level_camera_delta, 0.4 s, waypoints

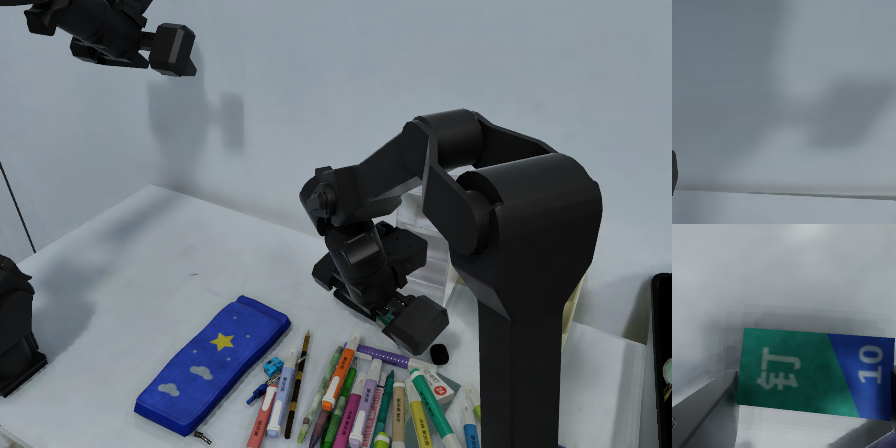R 69 509 516, 29 93 22, 65 -2 -76, 45. L -249 247 777, 36 63 69, 89 -2 -45, 86. Camera 536, 0 56 83, 100 0 0

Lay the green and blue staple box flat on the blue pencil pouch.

R489468494501500500494 L500500500500500500501
